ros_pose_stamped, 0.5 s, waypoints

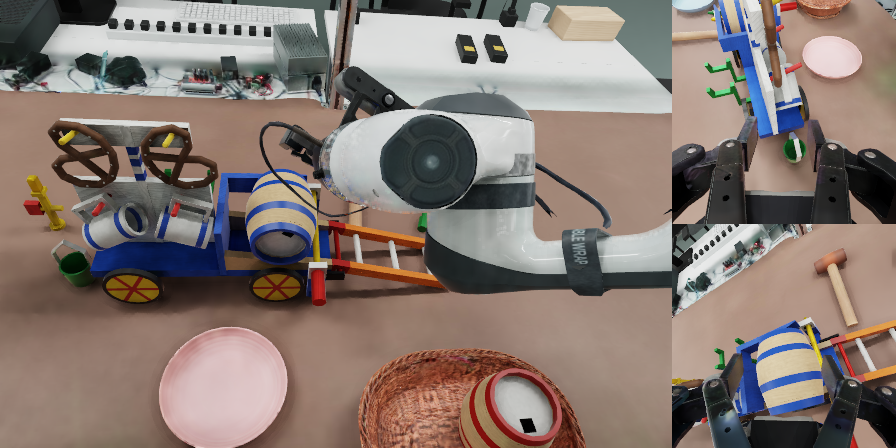R 390 116 308, 73 13 -67, -24 -87 -43, 74. L 448 609 313, -22 -76 -61, -96 29 -2, 40. Camera -107 182 745, 65 -14 -75, -9 -99 10
right_pose: {position: {x: 0.3901, y: 0.1160, z: 0.3077}, orientation: {x: -0.892, y: 0.200, z: -0.373, w: 0.158}}
right_gripper: {position: 0.0744}
left_pose: {position: {x: 0.4482, y: 0.6089, z: 0.3131}, orientation: {x: 0.533, y: -0.721, z: 0.270, w: 0.350}}
left_gripper: {position: 0.0402}

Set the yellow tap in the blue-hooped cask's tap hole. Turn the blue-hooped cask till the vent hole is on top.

right_pose: {position: {x: 0.3670, y: 0.1396, z: 0.3069}, orientation: {x: -0.867, y: 0.119, z: -0.471, w: 0.113}}
right_gripper: {position: 0.0738}
left_pose: {position: {x: 0.4772, y: 0.6427, z: 0.2547}, orientation: {x: 0.547, y: -0.660, z: 0.340, w: 0.387}}
